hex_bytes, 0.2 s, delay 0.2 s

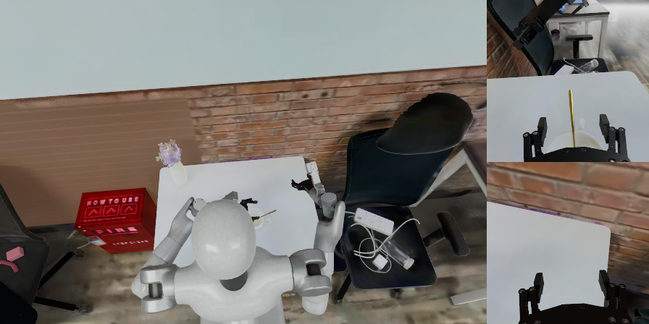R 250 1202 679, -27 56 78, 93 -5 36, 71. L 32 1239 543, 96 27 9, 9 0 -100, 70. Camera 1389, -1 84 54, 100 2 0

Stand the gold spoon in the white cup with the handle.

8008008008008008000007FF7FC807800800800008
